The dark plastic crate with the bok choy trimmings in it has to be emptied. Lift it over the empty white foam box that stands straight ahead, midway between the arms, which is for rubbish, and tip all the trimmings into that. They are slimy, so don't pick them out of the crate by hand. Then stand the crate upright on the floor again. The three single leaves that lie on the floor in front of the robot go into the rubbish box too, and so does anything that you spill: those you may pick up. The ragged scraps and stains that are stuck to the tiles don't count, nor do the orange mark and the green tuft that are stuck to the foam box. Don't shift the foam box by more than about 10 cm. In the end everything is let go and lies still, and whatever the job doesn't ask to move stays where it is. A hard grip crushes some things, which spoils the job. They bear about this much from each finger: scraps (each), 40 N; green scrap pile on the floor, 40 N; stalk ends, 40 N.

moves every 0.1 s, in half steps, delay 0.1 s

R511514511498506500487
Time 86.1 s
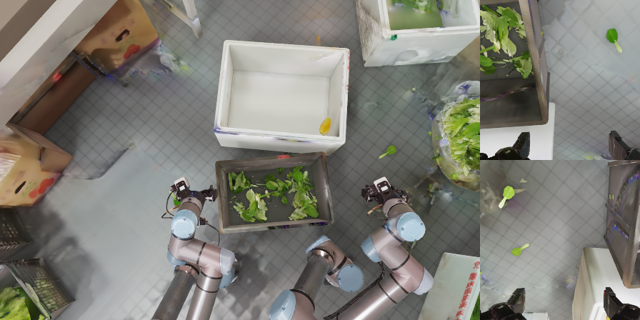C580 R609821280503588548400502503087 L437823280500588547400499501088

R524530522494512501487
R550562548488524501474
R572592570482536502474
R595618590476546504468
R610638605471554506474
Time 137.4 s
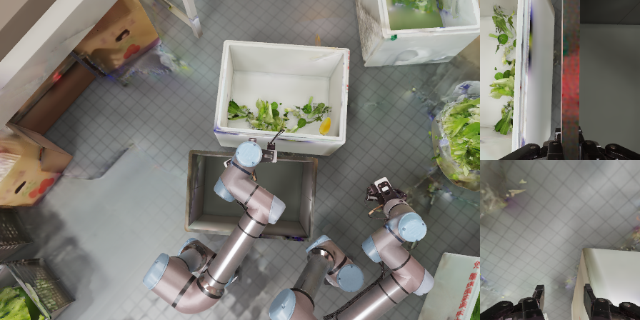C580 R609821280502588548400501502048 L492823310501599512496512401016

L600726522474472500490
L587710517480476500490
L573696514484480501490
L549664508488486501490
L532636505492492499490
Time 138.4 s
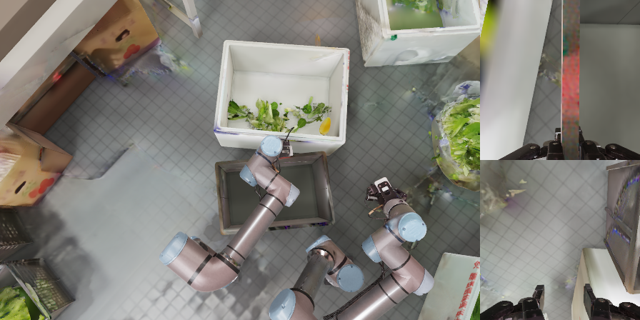C580 R609821280502588548400501502048 L507867313500600500510500401016

L500514498500500500540
L500510498500500500538
L500506498498500502524
L500506498498500502509
L500504498498500502506
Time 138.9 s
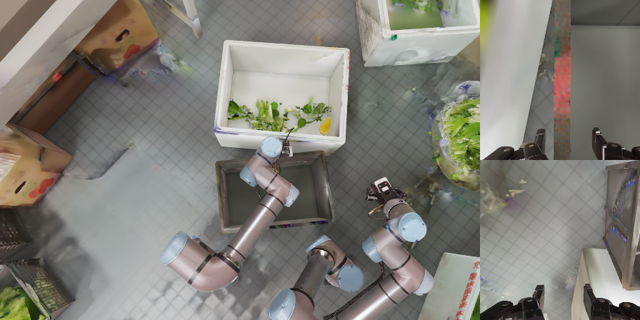C580 R609821280502588548400501502048 L507869313500600500510500401060

hold
hold
hold
hold
hold
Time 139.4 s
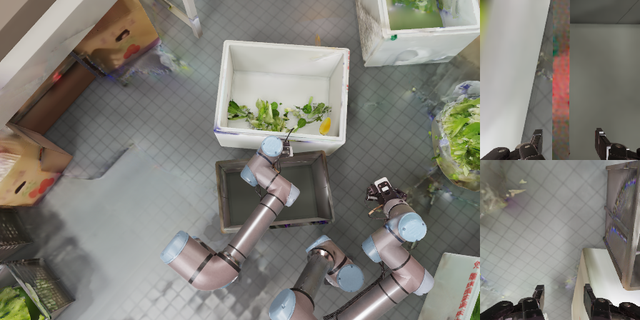C580 R609821280502588548400501502048 L507870313499600499510499401062

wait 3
L500476500
L500452500
L500410500
L500372498
L502350472
L504340448
L507352412
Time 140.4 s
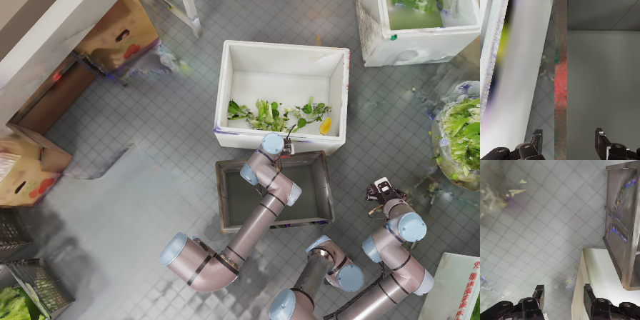C580 R609821280502588548400501502048 L508856313499600499510499401062

L509364386
L509394386
L509418396
L506446426
L504468452
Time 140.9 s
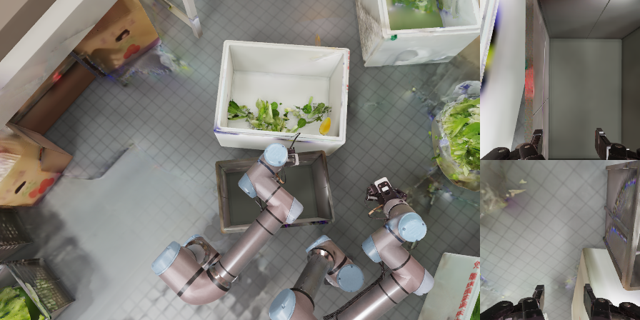C580 R609821280502588548400501502048 L509836297499600499510499401062

L500484472
L499494486
L499498492
L498500496
hold
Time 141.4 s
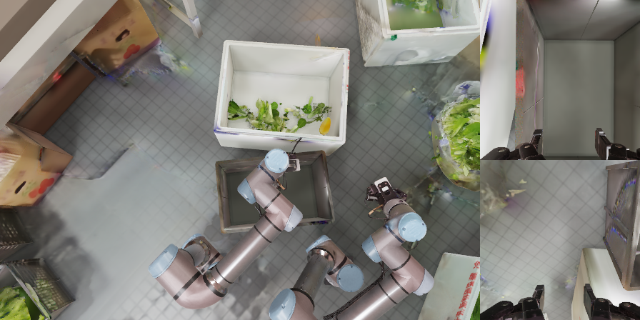C580 R609821280502588548400501502048 L509834294499600499510499401062

hold
hold
hold
hold
hold
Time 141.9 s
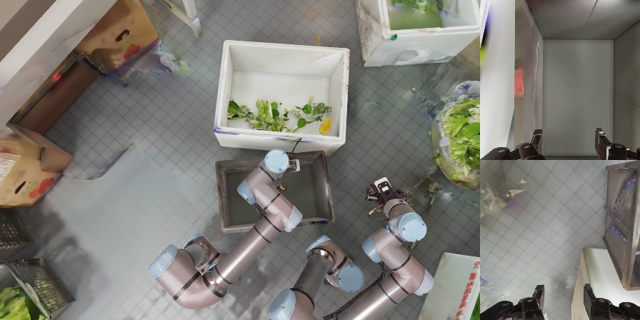C580 R609821280502588548400501502048 L509834293499600499510499401062

hold
hold
hold
hold
hold
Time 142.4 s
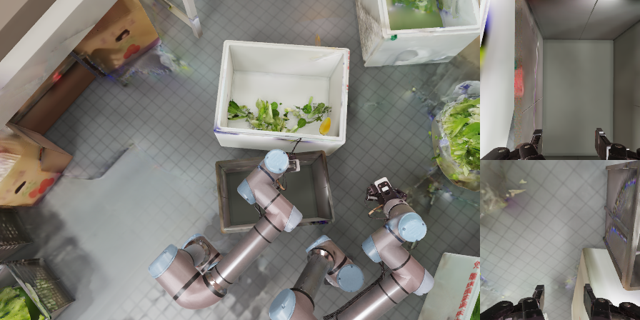C580 R609821280502588548400501502048 L509834293499600499510499401062

hold
hold
hold
hold
hold
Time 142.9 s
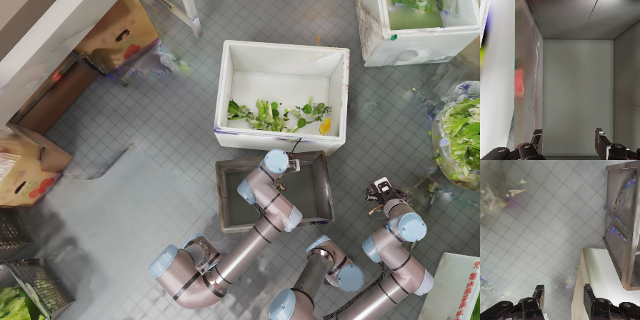C580 R609821280502588548400501502048 L509834294499600499510499401062

done
